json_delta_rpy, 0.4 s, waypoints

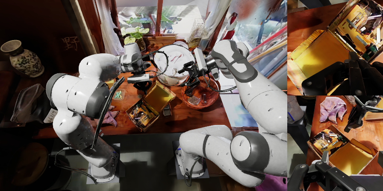R 341 -204 372, 0 75 -66, 100 0 0, 88. L 365 -9 197, -41 -24 -88, 5 96 -28, 0. Camera -181 28 1105, 50 -2 -87, -5 -100 0

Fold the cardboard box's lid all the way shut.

{"right": {"position": {"x": 0.3, "y": -0.5, "z": 0.4}, "rotation": {"roll": -0.2, "pitch": 0.2, "yaw": -0.1}, "grip": 1.00}, "left": {"position": {"x": 79.4, "y": -13.8, "z": -20.0}, "rotation": {"roll": 0.4, "pitch": 13.8, "yaw": 17.4}}}
